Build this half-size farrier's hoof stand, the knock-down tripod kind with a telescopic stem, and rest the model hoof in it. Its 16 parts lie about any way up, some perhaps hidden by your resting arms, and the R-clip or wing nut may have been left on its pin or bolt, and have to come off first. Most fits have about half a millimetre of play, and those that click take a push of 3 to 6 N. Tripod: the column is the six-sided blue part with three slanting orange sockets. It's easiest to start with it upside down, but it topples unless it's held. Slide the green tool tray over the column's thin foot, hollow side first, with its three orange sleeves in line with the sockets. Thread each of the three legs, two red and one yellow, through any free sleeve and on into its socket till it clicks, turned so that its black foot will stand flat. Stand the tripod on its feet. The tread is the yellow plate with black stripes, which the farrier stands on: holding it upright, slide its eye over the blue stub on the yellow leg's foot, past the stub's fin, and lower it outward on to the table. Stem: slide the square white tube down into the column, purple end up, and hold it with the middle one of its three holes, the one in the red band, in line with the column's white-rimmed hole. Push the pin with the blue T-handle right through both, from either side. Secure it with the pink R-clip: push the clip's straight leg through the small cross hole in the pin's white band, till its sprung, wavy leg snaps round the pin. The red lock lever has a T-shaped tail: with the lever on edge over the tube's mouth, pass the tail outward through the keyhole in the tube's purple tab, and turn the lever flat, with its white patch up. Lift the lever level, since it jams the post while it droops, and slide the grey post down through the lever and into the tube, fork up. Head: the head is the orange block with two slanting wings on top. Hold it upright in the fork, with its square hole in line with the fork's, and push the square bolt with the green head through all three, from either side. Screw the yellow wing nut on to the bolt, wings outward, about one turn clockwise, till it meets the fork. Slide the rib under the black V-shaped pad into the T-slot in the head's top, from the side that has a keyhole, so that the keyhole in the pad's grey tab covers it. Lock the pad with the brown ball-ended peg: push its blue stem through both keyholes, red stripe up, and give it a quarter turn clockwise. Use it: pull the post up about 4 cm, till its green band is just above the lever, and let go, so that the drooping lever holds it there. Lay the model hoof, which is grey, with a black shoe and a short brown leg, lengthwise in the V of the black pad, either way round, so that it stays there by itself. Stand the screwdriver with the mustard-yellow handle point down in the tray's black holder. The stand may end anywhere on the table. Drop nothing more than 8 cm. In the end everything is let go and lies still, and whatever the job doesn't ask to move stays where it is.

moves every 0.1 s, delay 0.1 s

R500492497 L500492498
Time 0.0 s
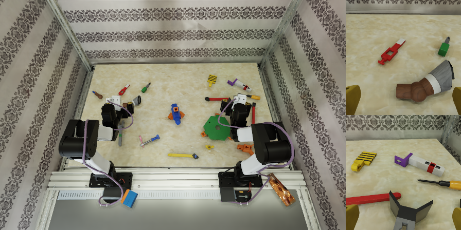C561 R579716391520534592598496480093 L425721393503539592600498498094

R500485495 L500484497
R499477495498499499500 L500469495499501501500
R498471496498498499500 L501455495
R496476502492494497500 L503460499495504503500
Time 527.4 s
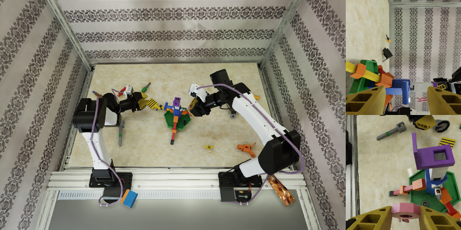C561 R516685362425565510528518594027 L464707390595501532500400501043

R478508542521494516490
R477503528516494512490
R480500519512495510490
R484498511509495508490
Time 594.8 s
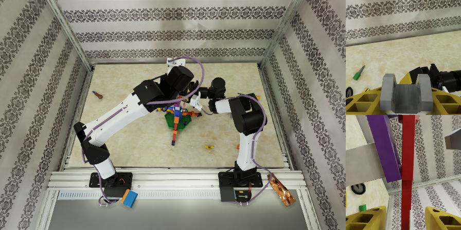C561 R503690388400494503507404528039 L503650376518551584598499479034

R500500500500499500462
R500500500500499500485
R500499499500499500495
R500500499500499500495
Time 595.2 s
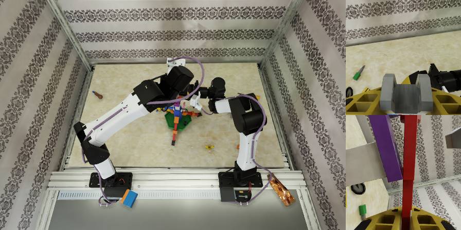C561 R502690388400494503506404528007 L503650376518551584598499479034

R500499499500499500495
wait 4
R501499499501500499495
R501497500503500499495
R501494500507501498495
R502490501511502497495
R503486501515502496495
R504483501519503496495
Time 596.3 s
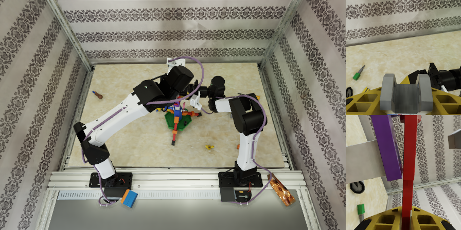C561 R502689389400496502505403523007 L503650376518551584598499479034

R504483501519503496495
R504484500517503496495
R504487500513503497495
R504490500510503498495
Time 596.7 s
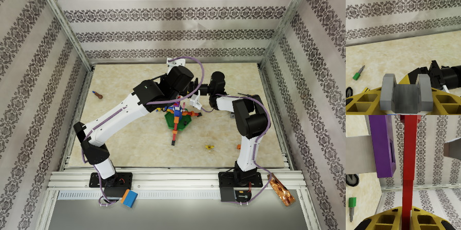C561 R502686389400499502501400510007 L503650376518551584598499479034

R504492500507503499495
R503493501506503499495
R503493501505503500495
R503493501505503500495
